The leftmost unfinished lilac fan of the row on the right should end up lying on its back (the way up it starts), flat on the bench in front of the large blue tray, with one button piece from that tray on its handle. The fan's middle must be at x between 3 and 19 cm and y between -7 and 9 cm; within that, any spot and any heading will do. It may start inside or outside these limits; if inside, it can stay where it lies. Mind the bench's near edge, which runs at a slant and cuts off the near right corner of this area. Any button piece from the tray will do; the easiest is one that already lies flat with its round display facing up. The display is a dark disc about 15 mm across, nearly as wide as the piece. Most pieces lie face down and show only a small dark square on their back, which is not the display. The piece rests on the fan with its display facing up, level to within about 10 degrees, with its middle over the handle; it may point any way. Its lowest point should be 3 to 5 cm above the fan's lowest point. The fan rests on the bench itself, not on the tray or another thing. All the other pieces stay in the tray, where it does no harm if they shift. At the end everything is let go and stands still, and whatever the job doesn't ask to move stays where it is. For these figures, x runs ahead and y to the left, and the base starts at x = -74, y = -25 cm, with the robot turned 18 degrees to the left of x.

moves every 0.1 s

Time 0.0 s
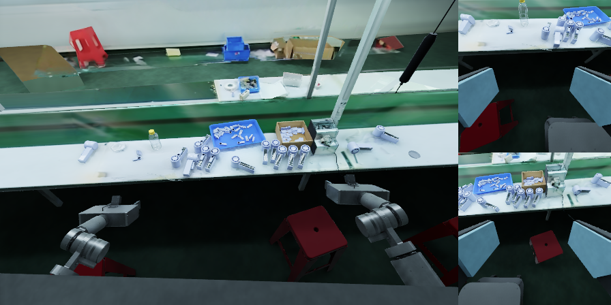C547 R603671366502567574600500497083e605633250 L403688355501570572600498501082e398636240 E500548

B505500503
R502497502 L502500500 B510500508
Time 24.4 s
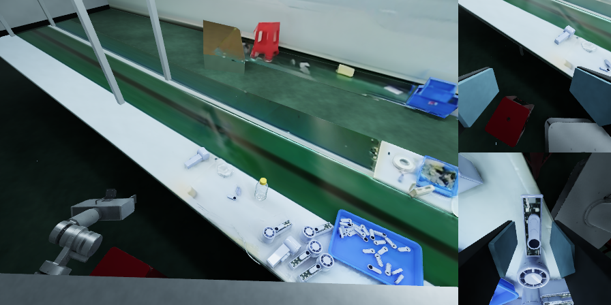C547 R613725265500600499407500463038e601631207 L403677355501570572600498501082e396636241 E500548

R500488500
R500487500
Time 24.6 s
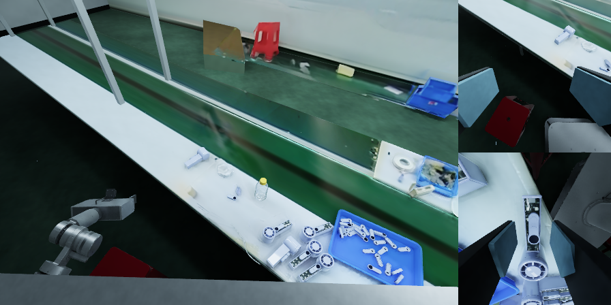C547 R613722265500600499407499463038e601631206 L403677355501570572600498501082e396636241 E500548

R500489500
R500489500
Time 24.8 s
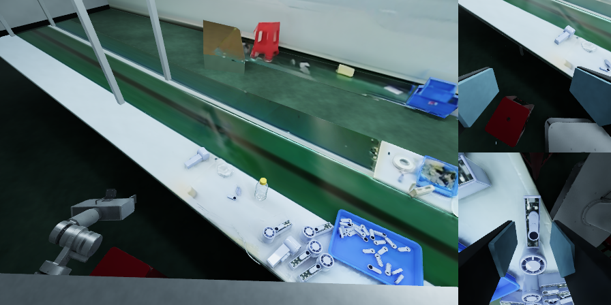C547 R613719265500600499407499463038e601630205 L403677355501570572600498501082e396636241 E500548

R501488500
R501487501
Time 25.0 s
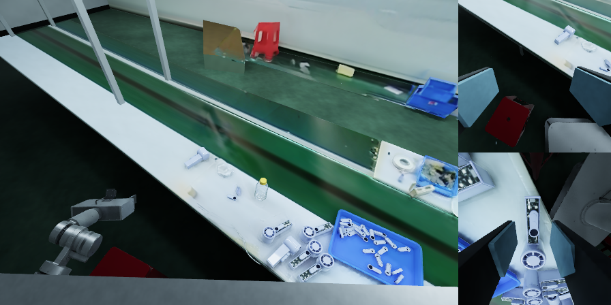C547 R613716265500600499407500463038e601630205 L403677355501570572600498501082e396636241 E500548

R500487500
R500493500
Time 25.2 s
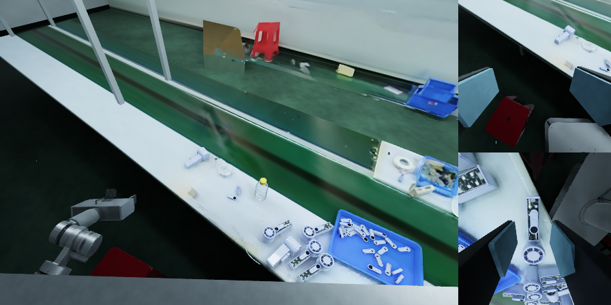C547 R613714265500600499407500463038e601630204 L403677355501570572600498501082e396636241 E500548

hold
hold
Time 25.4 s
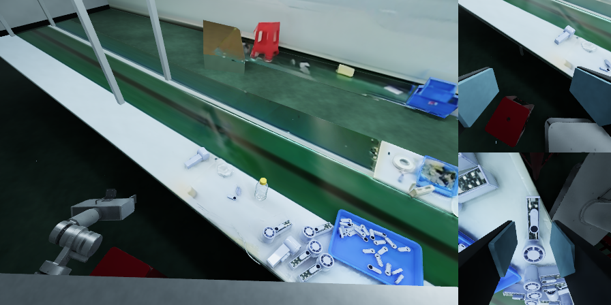C547 R613713265500600500407500463038e601630204 L403677355501570572600498501082e396636241 E500548

hold
hold
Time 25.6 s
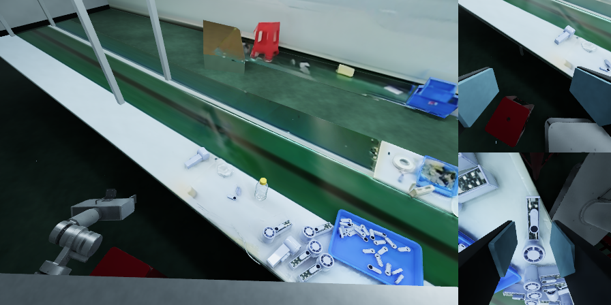C547 R613713265500600500407500463038e601630204 L403677355501570572600498501082e396636241 E500548

hold
hold
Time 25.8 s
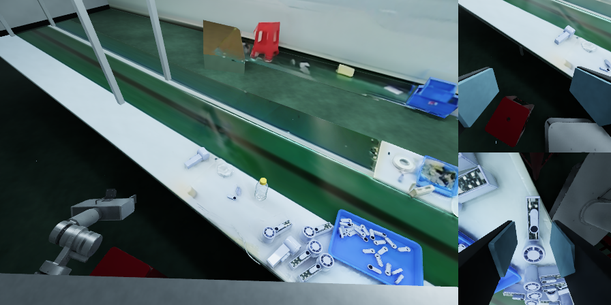C547 R613713265500600500407500463038e601630204 L403677355501570572600498501082e396636241 E500548

hold
hold
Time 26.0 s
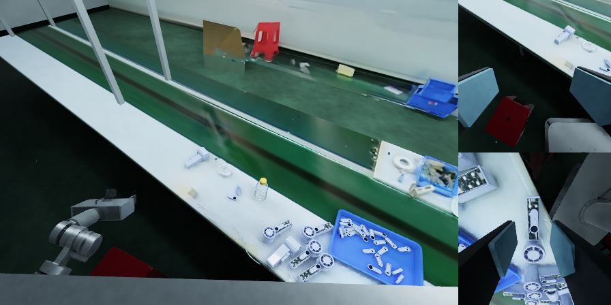C547 R613713265500600500407500463038e601630204 L403677355501570572600498501082e396636241 E500548

hold
hold
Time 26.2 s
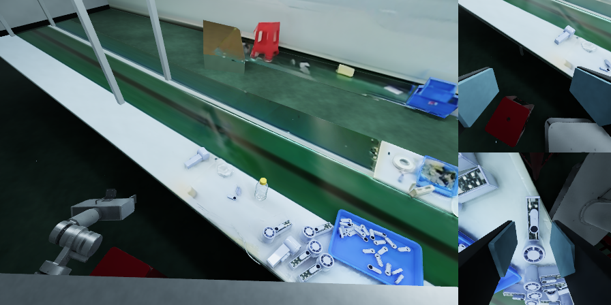C547 R613713265500600500407500463038e601630204 L403677355501570572600498501082e396636241 E500548

hold
hold
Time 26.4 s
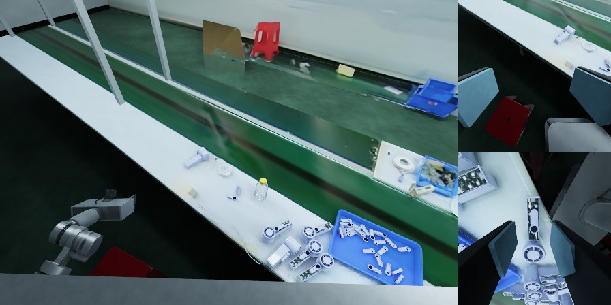C547 R613713265500600500407500463038e601630204 L403677355501570572600498501082e396636241 E500548

done
